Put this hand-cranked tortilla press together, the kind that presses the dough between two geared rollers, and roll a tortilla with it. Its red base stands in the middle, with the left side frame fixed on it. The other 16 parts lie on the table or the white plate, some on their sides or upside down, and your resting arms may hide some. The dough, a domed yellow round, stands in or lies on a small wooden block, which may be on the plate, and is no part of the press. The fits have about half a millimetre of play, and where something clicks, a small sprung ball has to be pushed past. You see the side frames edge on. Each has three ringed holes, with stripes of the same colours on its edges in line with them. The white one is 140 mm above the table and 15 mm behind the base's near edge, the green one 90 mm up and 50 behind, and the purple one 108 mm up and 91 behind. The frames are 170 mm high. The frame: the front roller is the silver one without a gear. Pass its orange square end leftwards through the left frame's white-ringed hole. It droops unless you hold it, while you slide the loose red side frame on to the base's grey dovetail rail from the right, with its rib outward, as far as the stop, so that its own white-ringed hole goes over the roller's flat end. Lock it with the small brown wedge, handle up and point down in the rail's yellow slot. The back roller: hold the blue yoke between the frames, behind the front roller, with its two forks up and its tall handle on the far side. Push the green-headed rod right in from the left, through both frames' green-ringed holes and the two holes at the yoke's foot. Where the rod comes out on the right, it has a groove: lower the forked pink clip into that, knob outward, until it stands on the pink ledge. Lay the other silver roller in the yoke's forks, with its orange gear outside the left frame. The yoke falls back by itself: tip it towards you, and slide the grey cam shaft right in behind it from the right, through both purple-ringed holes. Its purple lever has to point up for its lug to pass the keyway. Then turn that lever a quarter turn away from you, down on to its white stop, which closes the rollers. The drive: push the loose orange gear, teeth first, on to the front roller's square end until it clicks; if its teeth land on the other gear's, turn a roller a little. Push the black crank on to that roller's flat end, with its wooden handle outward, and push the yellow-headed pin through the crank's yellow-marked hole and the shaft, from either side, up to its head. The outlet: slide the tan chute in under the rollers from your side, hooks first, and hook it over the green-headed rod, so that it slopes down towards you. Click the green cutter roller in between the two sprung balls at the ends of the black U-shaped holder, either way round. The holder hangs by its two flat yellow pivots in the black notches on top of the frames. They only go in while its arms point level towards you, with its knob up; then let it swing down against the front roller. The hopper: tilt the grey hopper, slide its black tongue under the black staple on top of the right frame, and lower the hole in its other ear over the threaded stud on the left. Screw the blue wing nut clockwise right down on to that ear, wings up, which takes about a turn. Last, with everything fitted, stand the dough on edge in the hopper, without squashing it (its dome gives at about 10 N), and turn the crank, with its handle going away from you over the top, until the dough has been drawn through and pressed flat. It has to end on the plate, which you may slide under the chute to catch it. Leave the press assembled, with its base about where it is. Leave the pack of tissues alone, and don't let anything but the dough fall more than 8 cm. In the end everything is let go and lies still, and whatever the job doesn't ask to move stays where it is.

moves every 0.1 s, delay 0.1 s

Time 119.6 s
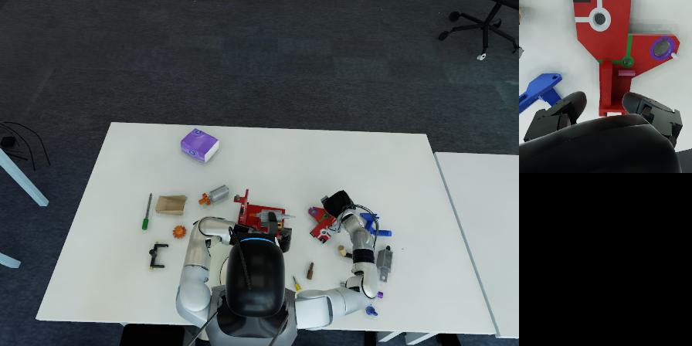C556 R572743378531591527432501573041e572715306 L513727364510481598509598518036e470697338

L497499504508502507490
L498502501503501503490
hold
L501498500
L501497500
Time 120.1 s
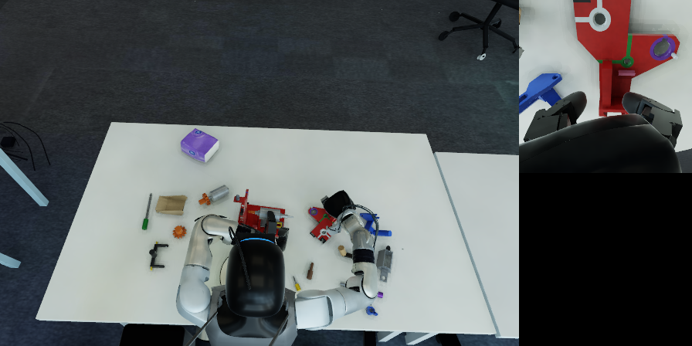C556 R572743378531591527432501573041e572715306 L512728365511478597505598521036e471695338

L501497500
L501497500
L501498500
L501498500
L502498500
L502498500
L501498500
L502498500
L502498500
L502498500
L502498500
L502498500
L502498500
L502498500
L502498500
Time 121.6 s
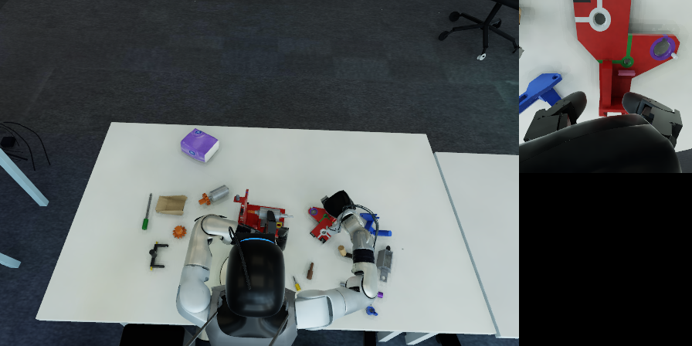C556 R572743378531591527432501573041e572715306 L512728365511478597505597522036e470695338

L501498500
hold
hold
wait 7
L496500500499500500490
L492500500
